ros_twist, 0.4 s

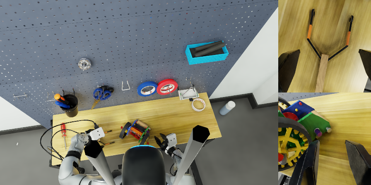R 253 -109 49, 78 52 -35, 42 -85 -32, 34. L 250 211 50, 22 -43 -88, -91 -41 -3, 81. Camera 6 17 1128, 43 -3 -90, -4 -100 1

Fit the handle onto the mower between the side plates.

right_twist: {linear: {x: 0.000, y: 0.000, z: 0.001}, angular: {x: 0.00, y: 0.00, z: 0.00}}
right_gripper: {position: 0.035}
left_twist: {linear: {x: 0.016, y: -0.020, z: -0.011}, angular: {x: 0.00, y: 0.02, z: -0.36}}
left_gripper: {position: 0.082}
